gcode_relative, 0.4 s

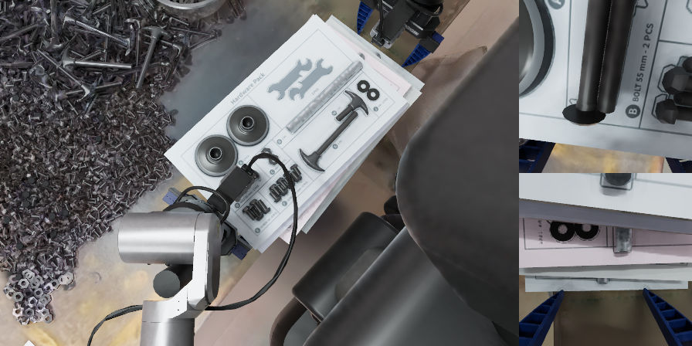R 256 -376 26, -2 32 -95, 100 5 0, 102. L 264 90 42, 2 -21 -98, -100 -9 0, 102. Camera 152 99 1002, 12 -13 -99, -74 -67 0

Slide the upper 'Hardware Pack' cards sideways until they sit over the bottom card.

T1 G91 G1 X-0.2 Y1.2 Z0.5
T2 G91 G1 X-17.7 Y-28.1 Z2.4 A-0.1 B-0.2 C-0.4 S102.2
